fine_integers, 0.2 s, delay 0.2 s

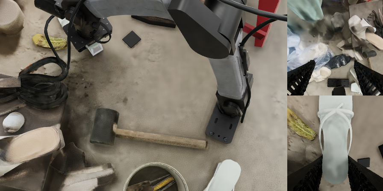R 410 -242 49, 16 -12 -98, -54 -84 1, 51. L 268 273 313, 48 0 -88, 1 -100 1, 94. Camera 148 27 761, 9 -24 -97, -92 -40 1
40962,-24229,4860,29327,-8613,2928,5114,26802,27293,31262,30395,239,7760,9400

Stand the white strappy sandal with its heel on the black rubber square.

35702,-28308,8738,29984,-6981,2747,855,26801,27286,31274,30390,239,7766,9400
